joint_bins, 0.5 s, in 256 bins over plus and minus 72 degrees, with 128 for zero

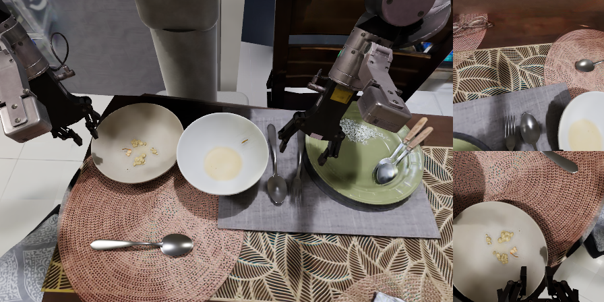R joints 82 65 -98 -128 132 43 -52, 329 -161 119, 23 20 -95, 43 -90 -8, 24. L joints 9 69 2 -126 -109 55 38, 366 246 126, 43 -28 -85, -25 -95 19, 71. Camera 585 92 552, -46 3 -89, 1 100 3

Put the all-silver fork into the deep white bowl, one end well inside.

128 128 128 128 128 128 128 83 109 134 156 128 110 126 155 255
